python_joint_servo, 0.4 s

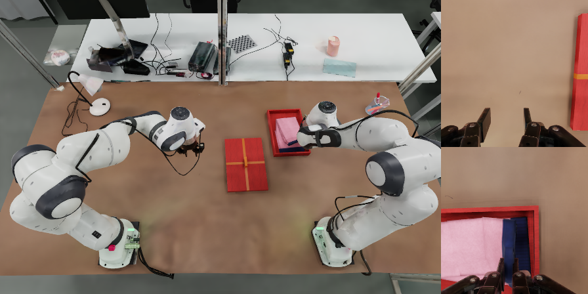R joints 35 4 -22 -145 1 154 100, 472 -425 117, 9 0 -100, -100 -3 -9, 12. L joints -31 0 -16 -132 0 131 -49, 351 162 204, -1 0 -100, 5 -100 0, 45. Camera -145 21 1271, 45 0 -89, -1 -100 0
right.servo_j([0.604, 0.067, -0.384, -2.537, 0.022, 2.689, 1.748])
right.gripper.move(0.012)
left.servo_j([-0.545, 0.006, -0.271, -2.307, 0.002, 2.293, -0.852])
left.gripper.move(0.045)

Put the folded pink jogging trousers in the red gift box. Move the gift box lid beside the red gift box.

right.servo_j([0.580, 0.193, -0.321, -2.594, 0.170, 2.871, 1.649])
right.gripper.move(0.003)
